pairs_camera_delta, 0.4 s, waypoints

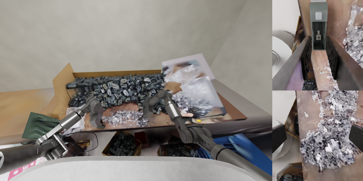R 32 230 873, -50 66 57, 3 -64 77, 94. L -328 314 869, 0 77 64, 5 -64 77, 19. Base. Camera 858, 1 -77 -64

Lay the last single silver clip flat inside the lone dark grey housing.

R: position x=+0 y=+0 z=+0 | L: position x=+29 y=+6 z=+5 rotation rx=-0.5 ry=+17.6 rz=+14.4 grip=+1
